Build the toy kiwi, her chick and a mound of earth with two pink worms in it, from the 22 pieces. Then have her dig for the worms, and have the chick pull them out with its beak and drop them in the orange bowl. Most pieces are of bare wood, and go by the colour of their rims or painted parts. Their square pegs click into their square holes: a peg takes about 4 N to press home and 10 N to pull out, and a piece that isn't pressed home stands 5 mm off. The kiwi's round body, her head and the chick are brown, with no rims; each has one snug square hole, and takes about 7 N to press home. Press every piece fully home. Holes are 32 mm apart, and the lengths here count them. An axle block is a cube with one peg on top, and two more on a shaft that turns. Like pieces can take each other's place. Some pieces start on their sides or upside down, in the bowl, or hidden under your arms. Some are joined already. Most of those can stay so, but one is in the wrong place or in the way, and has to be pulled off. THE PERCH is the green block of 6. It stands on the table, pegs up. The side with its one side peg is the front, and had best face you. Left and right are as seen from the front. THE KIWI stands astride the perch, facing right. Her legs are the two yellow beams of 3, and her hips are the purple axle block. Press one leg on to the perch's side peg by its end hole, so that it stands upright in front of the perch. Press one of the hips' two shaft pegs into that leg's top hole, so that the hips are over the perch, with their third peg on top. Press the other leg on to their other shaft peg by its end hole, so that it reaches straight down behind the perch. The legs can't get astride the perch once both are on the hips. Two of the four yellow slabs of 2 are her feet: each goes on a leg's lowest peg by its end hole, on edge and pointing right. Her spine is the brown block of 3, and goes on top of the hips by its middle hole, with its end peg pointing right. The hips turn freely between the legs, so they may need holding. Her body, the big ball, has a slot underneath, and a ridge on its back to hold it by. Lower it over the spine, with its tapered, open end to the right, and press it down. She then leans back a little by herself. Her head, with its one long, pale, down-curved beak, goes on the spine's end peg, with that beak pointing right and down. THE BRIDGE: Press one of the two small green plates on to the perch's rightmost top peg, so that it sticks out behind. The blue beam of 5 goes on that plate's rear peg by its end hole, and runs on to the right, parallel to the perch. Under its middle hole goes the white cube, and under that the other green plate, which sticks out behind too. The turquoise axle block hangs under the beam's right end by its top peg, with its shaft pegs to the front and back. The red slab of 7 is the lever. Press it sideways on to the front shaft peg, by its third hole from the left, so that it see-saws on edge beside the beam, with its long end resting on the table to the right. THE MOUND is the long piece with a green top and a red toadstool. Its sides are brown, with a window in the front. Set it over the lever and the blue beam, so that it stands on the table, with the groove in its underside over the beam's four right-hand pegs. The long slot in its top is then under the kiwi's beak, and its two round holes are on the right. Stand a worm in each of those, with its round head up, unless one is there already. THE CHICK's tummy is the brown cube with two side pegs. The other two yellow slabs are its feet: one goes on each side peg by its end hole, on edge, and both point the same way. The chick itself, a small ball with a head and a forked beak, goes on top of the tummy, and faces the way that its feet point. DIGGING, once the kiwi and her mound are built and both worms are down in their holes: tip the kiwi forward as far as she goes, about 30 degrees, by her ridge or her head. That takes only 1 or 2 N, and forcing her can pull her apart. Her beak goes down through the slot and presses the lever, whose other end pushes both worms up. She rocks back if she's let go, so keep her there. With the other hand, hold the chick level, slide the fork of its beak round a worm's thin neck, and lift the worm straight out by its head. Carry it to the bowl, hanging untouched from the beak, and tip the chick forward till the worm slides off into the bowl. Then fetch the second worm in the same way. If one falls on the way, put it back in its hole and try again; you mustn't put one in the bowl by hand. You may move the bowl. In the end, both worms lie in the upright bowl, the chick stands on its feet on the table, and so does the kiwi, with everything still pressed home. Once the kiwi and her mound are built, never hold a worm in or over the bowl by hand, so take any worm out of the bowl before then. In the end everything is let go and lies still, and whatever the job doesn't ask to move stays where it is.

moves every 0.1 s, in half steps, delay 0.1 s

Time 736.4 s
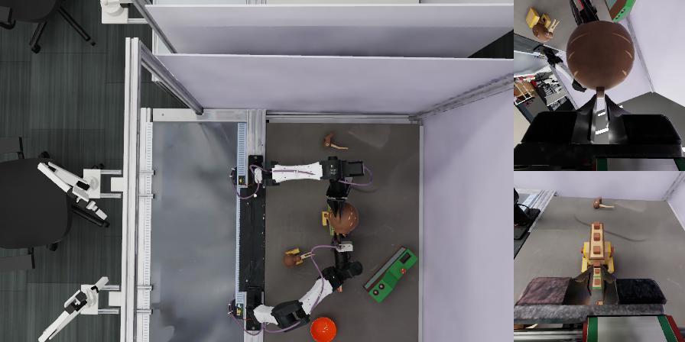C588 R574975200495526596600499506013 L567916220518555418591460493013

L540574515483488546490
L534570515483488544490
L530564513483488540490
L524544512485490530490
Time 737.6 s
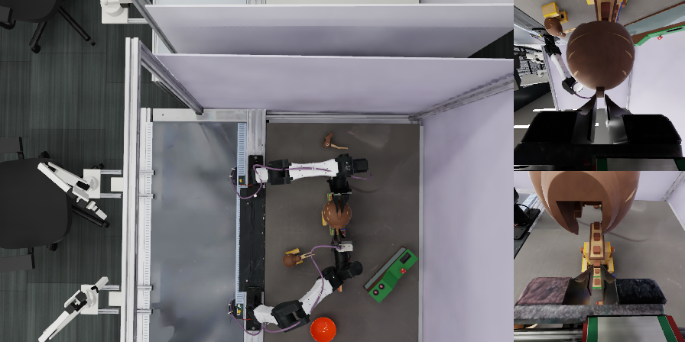C588 R574975200495526596600499506013 L571939222502555416600500502013

L520508506490494498490
L520508506490494498490
L518506508490494498490
L516502506490496498490
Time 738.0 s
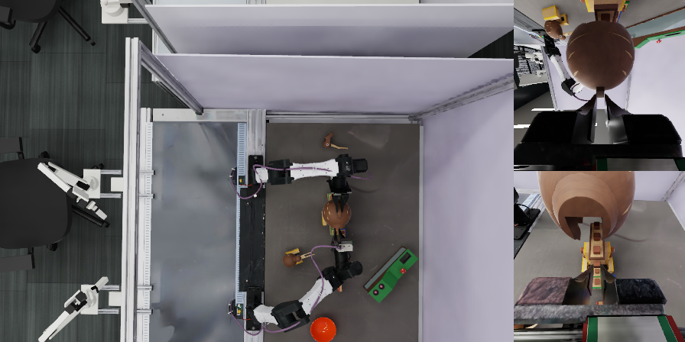C588 R574975200495526596600499506013 L571942222502554416600501503013

L516498506490496498490
L516494506490496496490
L516494506490496496490
L516494506490496496490
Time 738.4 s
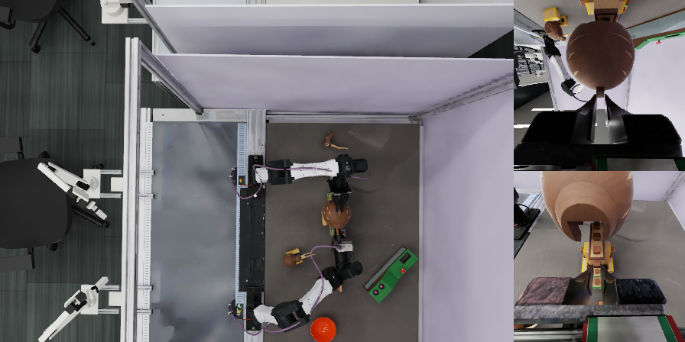C588 R574975200495526596600499506013 L571943222502554416600501503013

L514494506490496498490
L514494506490496498490
L514494506490496498490
L514494506490496498490
L514494506490496498490
L514494506490496498490
L512496506490496498490
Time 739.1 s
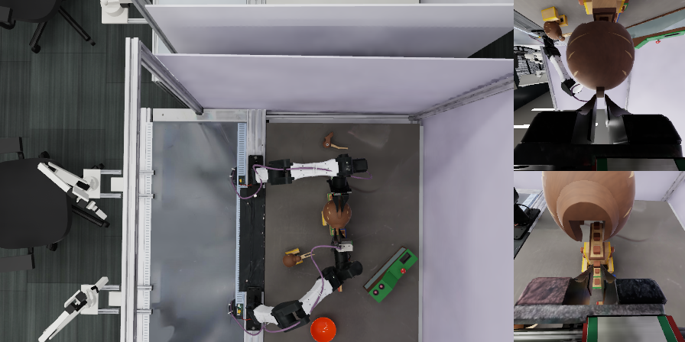C588 R574975200495526596600499506013 L572942222503554416600500503013

L510498504492498500490
L506502502
L504502500
L504502500
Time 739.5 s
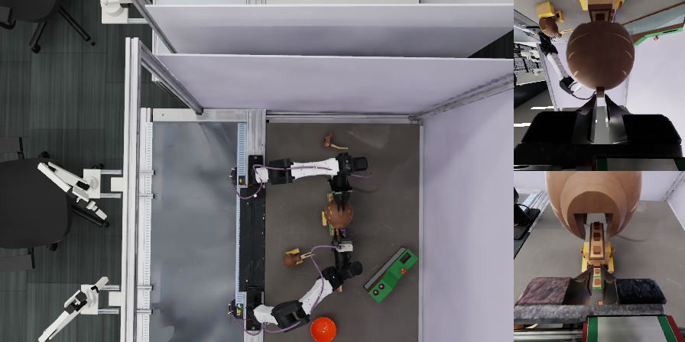C588 R574975200495526596600499506013 L573942223504551414600500505013

hold
hold
hold
hold
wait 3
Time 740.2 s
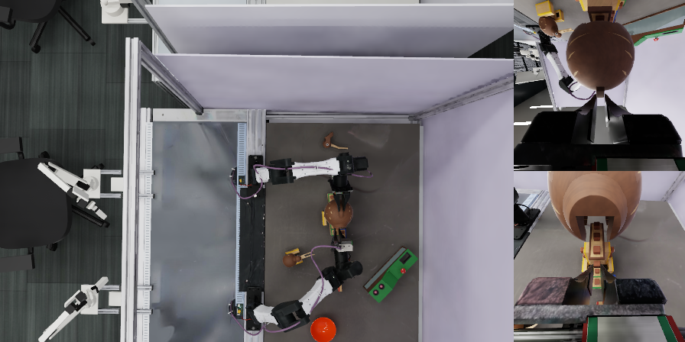C588 R574975200495526596600499506013 L573943223504550414600501505013

L500496500
L500496500
L500498500
L498502500500498498490
L500508500
L500514500
L498518500
L498516500
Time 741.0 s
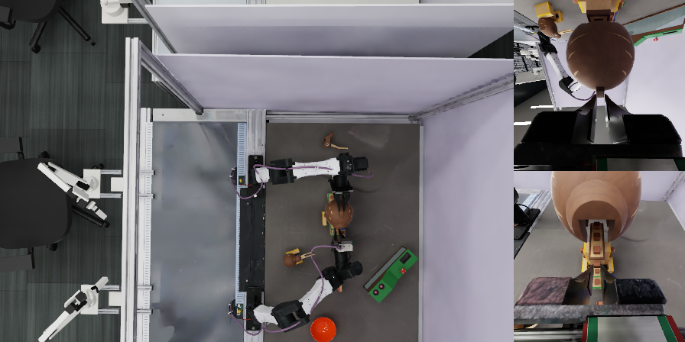C588 R574975200495526596600499506013 L574944223504550414600500505013

L498516500
L498516500
L498518500
L498518500
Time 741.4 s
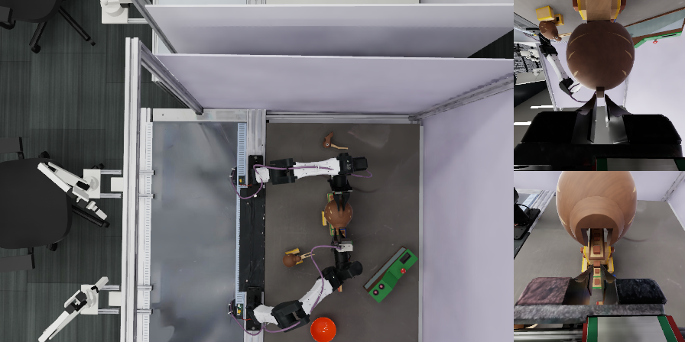C588 R574975200495526596600499506013 L574946223504550414600500505013

L498512500
L498514500
L498516500
L496520500
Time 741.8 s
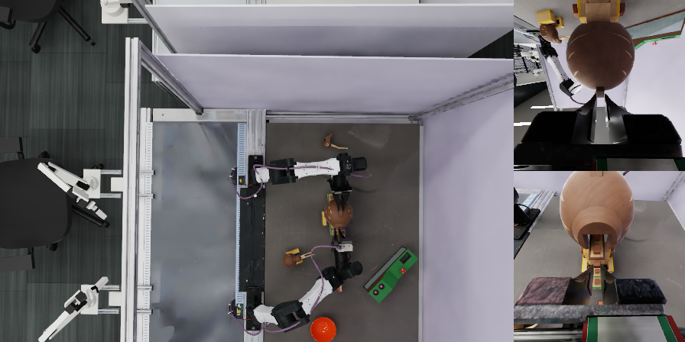C588 R574975200495526596600499506013 L574949223504550414600500505013

L498520500
L498514500
L498514498
L498516498
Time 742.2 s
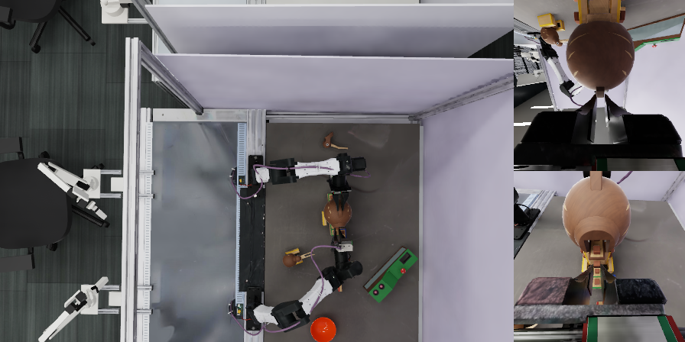C588 R574975200495526596600499506013 L574951223504550413600500505013

L498520498
L498520498
L498516498
L498516496
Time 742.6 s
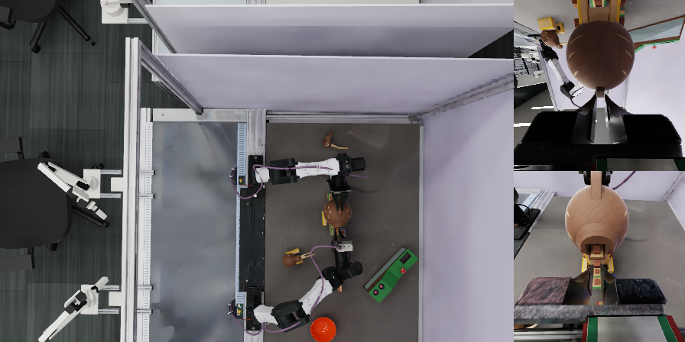C588 R574975200495526596600499506013 L574953223505550413600500505013

L498518496
L498522496
L500522496
L500518496
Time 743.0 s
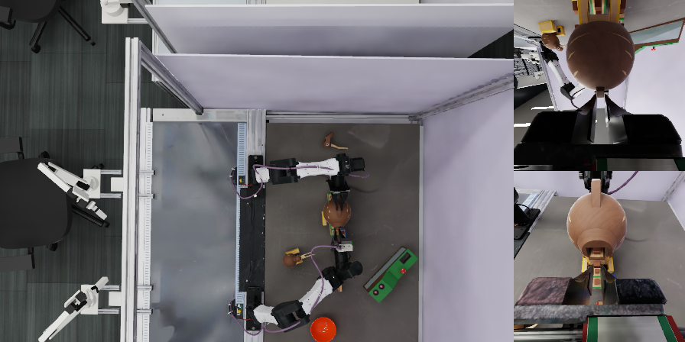C588 R574975200495526596600499506013 L573956223505550413600499505013

L500518494
L498522494
L498526494
L500528494
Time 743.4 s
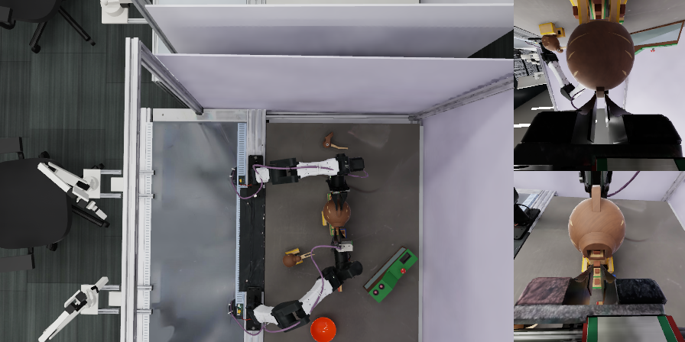C588 R574975200495526596600499506013 L573957223505550413600499506013

L500524496
L500526496
L500530496
L500530496
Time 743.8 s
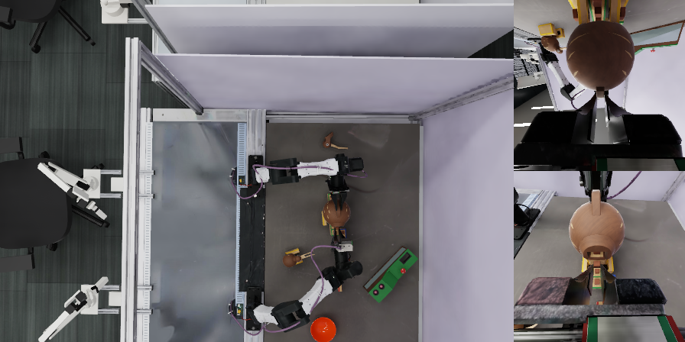C588 R574975200495526596600499506013 L573958223506549413600499506013

L500526496
L500524498506498502490
L500522498506500502490
L500522498506500502490
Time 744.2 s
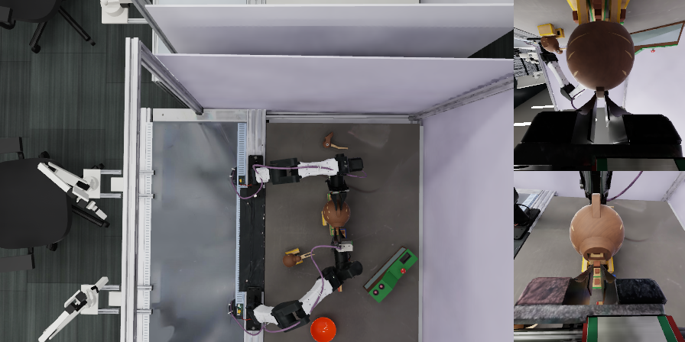C588 R574975200495526596600499506013 L573959222506548412600499506013

L500520498508500502490
L500520498508500502490
L500520498508500502490
L500520498508500502490
L500520498508500502490
L500520498506500502490
L500518500506500502490
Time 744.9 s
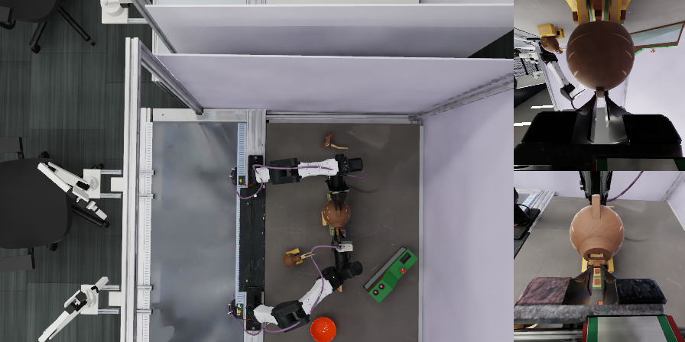C588 R574975200495526596600499506013 L573960222506548412600499506013

L500514500506500502490
L500510500
L500510500
L500510500
L500512500
L500510500
L500510500
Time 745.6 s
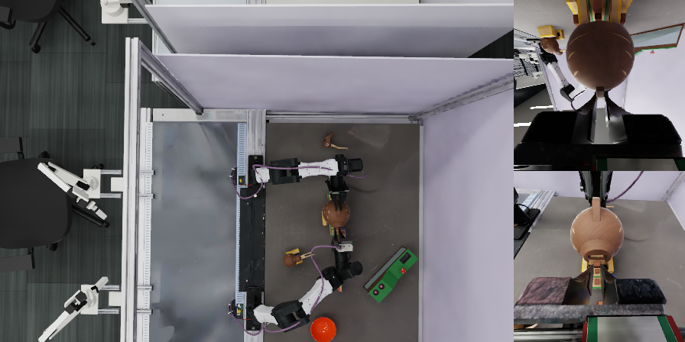C588 R574975200495526596600499505013 L573961222506548413600500506013

L500510502
L500510502
L500510502
L500510502
L500510502
L500510502
R498498502 L500508502
R496496504502498500490 L500508500502500502490
R492496506502496500490 L502508500
R488496508502494502490 L504508500502500500490
R496496504502498498490 L500508500502500502490
R504494504502500496490 L496510498502502504490
R500494504 L498510498
R496496506502498498490 L500508500502500502490
R508498498500502498490 L498510504504500504490
R522500490498508496490 L496510508504498506490
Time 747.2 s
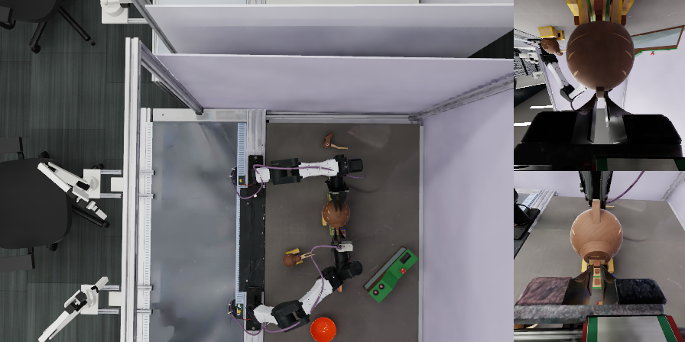C588 R574976200495526596600499505013 L573961222505549413600500506013

R522500490498508496490 L496510508504498506490
R518500492498506496490 L496510508504498506490
R496498502500498500490 L502504504502500500490
R474498512502490504490 L508498502500500494490
R476498512502490504490 L508498502500500494490
R478498508502492504490 L508498502
R486500502502494504490 L510502508502498496490
R490504496500496506490 L510506512506498496490
R488504496500496506490 L510506512506498496490
R488504496500496506490 L510506510506498494490
R500498500500500500490 L500504502502500500490
R512494502502504494490 L490502494500502506490
R512494502502504494490 L492502494
R512494502502504494490 L492502496
R506496500500502498490 L500504504502500502490
R500500498500500500490 L504506510504498500490
L504506508
L504506508
R498500500 L500526508510500502490
R496500502 L498548510516500506490
R496500502 L494566514524502508490
L492582520530502511490
R500500498 L494580522530500511490
R502502494 L492572524528500509490
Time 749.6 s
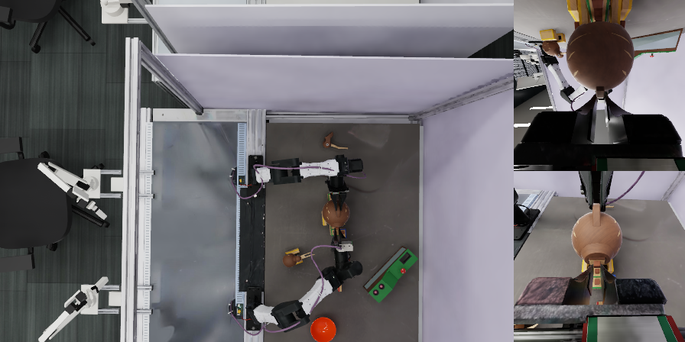C588 R575975200495526596600500505013 L574963222505550413600500506013

R496502496500498502490 L496570524528500507490
R486504500500494504490 L498570524528500505490
R482500506502492504490 L498566520526500506490
R480498510502490502490 L496564516524500506490
R496496504502496498490 L490564514524502510490
R512494500502502494490 L482566512524502516490
R514498496500504496490 L484570516526502515490
R516500492500506496490 L486572524528500515490
R506500498500502498490 L488570522528500513490
R494500504500498500490 L492568520526500509490
R494498504 L492552514520500508490
R496500502 L494540512516500506490
L496532510512500504490
L496524506508500504490
L496524506508500504490
L496520506506500502490
L498514504504500502490
L498506504500500500490
L498502502
L500496502498500500490
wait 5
R498500500500500500537
R498500500500500500537
R498500500500500500533
hold
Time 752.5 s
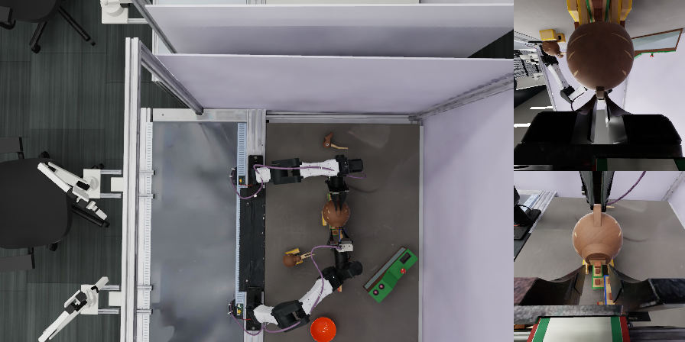C588 R574975200494526596600500506047 L574963222505549413600500506013

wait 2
R504500492
R504498486
R503494472
R501490458
R499488444496506502500
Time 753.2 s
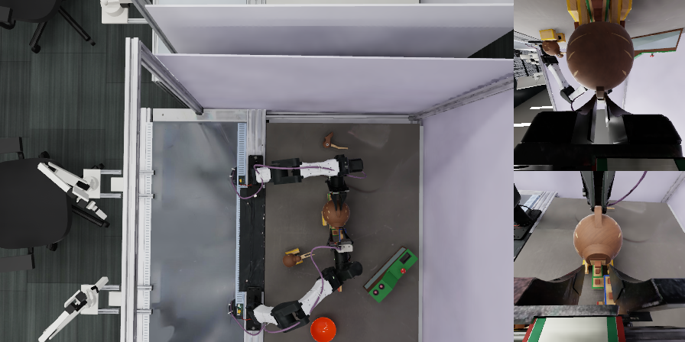C588 R574974199495525597600499506049 L574963222505549413600500506013

R495490442494508502500
R489496450492508504500
R487504466494506504500
R489510472492508506500
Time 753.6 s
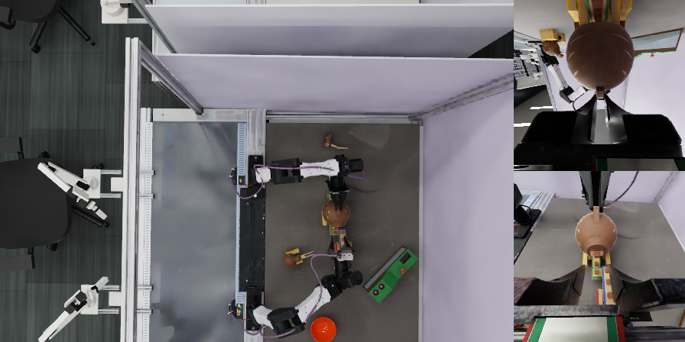C588 R575970192499525597600497502049 L574963222505549413600500506013

R489516472492510508500
R493514472492512508500
R497512472492514506500
R502510474492514504500
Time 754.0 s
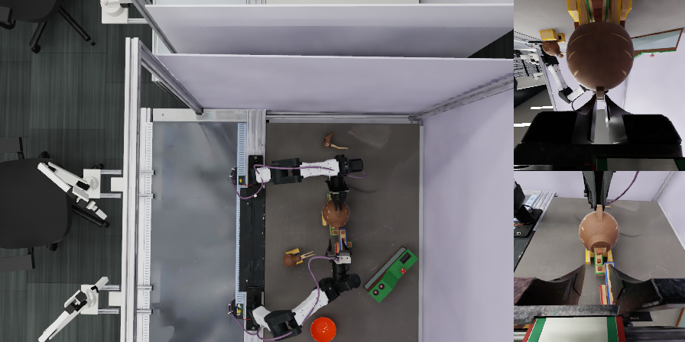C588 R572969189500526596600497501049 L574963222505549413600500506013

R502514476490516506500
R500514476490516508500
R502516480492514508500
R502518482492512508500
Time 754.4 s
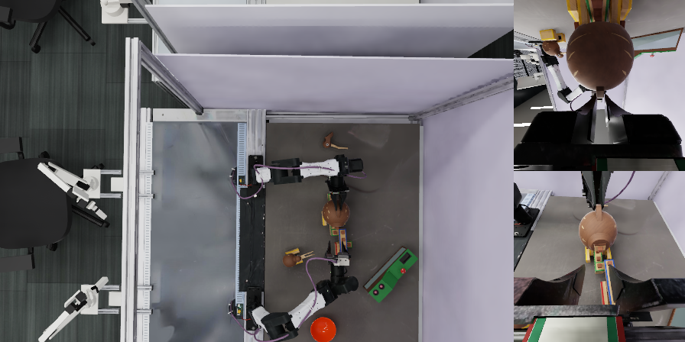C588 R572967187504528596600495497049 L574963222505549413600500506013

R504520486494510510500
R504522488494510510500
R504522490494508510500
R506520490494508508500
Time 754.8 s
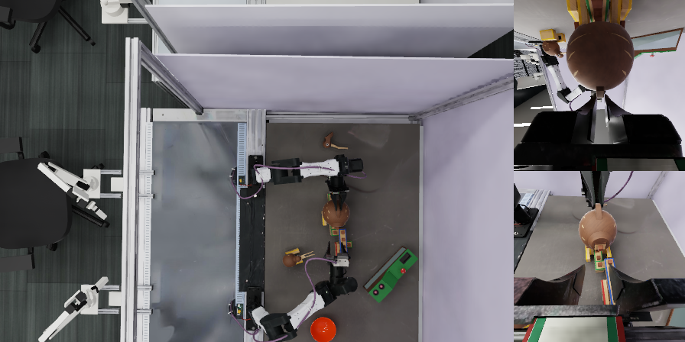C588 R571968186505528596600496496049 L574963222505549413600500506013

R506518490494508508500
R506518490494508508500
R506518490494508508500
R506518490494508508500
R506518492494508508500
R504516492496506508500
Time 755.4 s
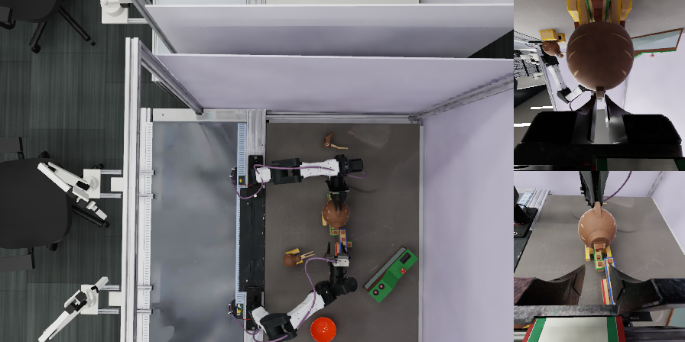C588 R572968186506529596600496495049 L574963222505549413600500506013

R502512494496504506500
R500510496498504506500
R500510496
R500510498
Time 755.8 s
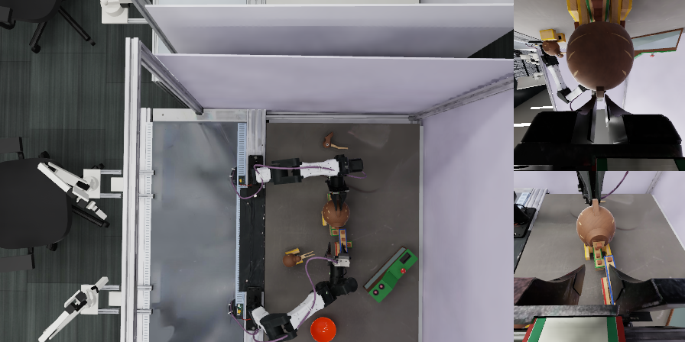C588 R572969185507530595600498493049 L574963222505549413600500506013

R500508498
R500508498
R500508498
R500508498
R500508498
R502506498
R502506498
R502506498
R502506498
R502506500
R502506498500500500534 L502500502500500500536
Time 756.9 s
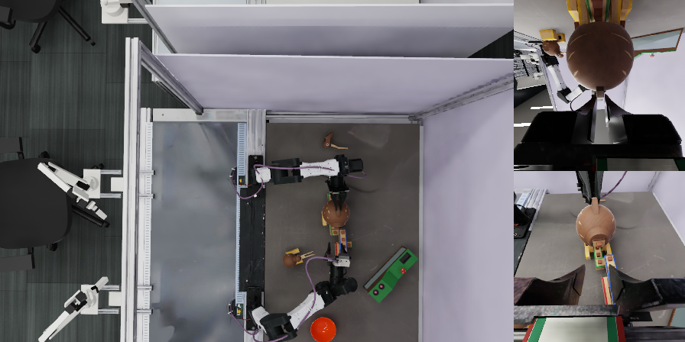C588 R572969185508530595600499492049 L574963222505549413600500506013

R500506500500500500534 L502502504500500500536
R500506500500500500525 L502502504500500500532
R500504500 L498510502
L496514500
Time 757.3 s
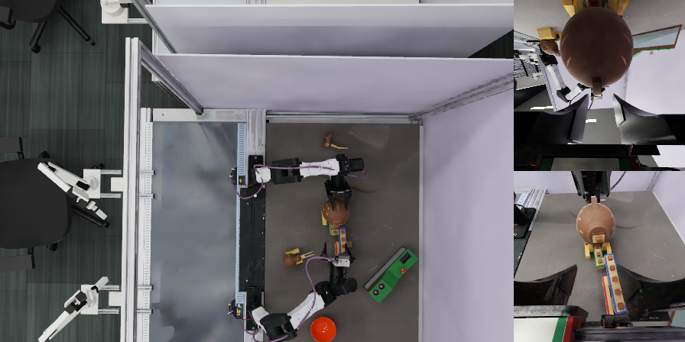C588 R572969185508531595600499492083 L575961223506549413600499506047

L496514500
L496514500
R502502500 L496514500
R516502496498504500500 L496510506
R528500491498508500500 L496508512
R556500481496516502500 L496500526
R582496474494522502500 L495496534
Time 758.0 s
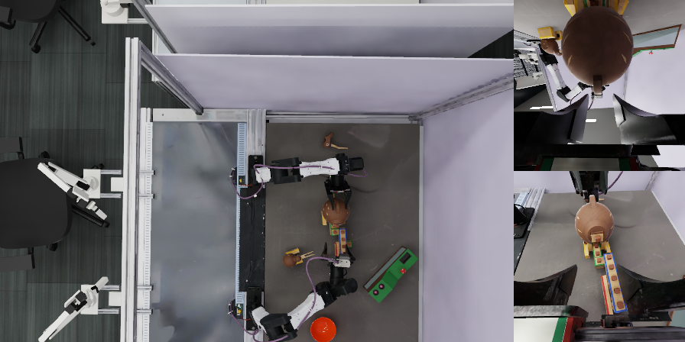C588 R573970184509531595600499490083 L575961224506549413600499507047

R578496481494518502500 L493500528
R582502478492520504500 L488500520502506500500
R577512473490522508500 L484500514504510496500
R587516466490526510500 L486498514504512492500
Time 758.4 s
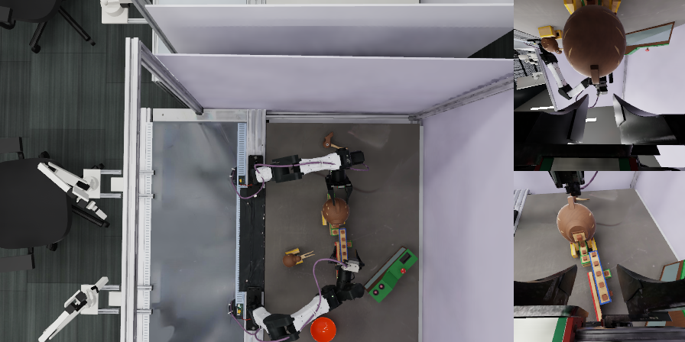C588 R584967180519532593598497481083 L575958228507548413600497507047

R595514458490528510500 L488498510506514488500
R597514452490528510500 L488502504506516484500
R593514452490528510500 L486506496506518482500
R589516448490528510500 L486508492508518478500
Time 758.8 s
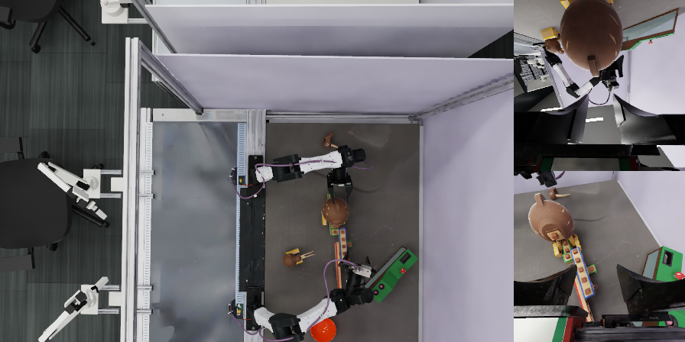C588 R597967173530536588595498468083 L575954230507548413599488502047

R587516446490528510500 L488508490508520476500
R585518444490528510500 L490506488507520474500
R585518438490530510500 L492504486507522472500
R581520436490530510500 L490506482507522472500
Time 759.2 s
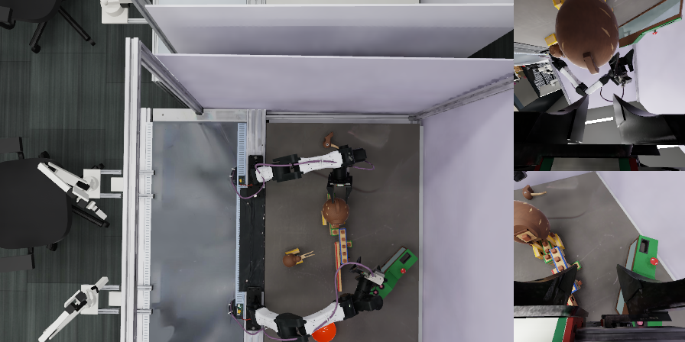C588 R609967164541540582590498456083 L574953230508548413597476496047

R579520434490530510500 L488506480507524472500
R577520431492530510500 L488506478507524470500
R573520429492530510500 L488504480509524468500
R565522431492526510500 L488504480507522470500
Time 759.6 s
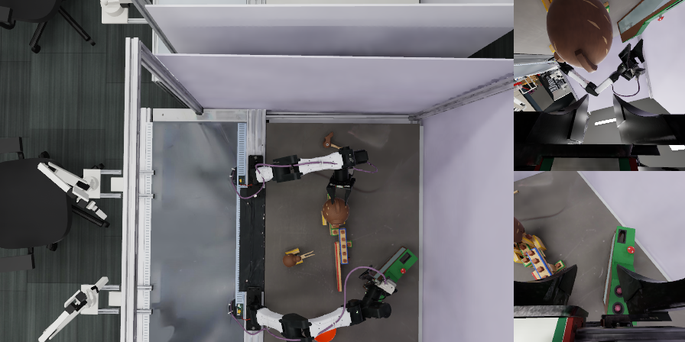C588 R620967154552544574582498443083 L574951228508548413592463487047

R557520439492524510500 L488502480509524466500
R549520449494520510500 L490500480509524464500
R537520461496516508500 L490500482509524466500
R527520473496512508500 L490498480509526462500
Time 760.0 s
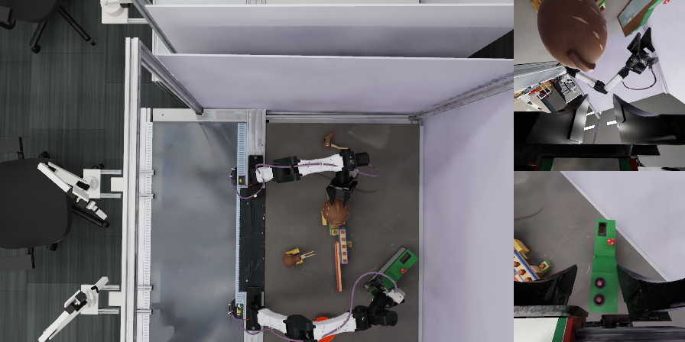C588 R628967144559547566575498434083 L573950227507548413585451479047

R522520482498510506500 L488498480509528458500
R518516492498506506500 L488498478509530454500
R516514496 L486498478509530452500
R516514498 L488496478509530450500
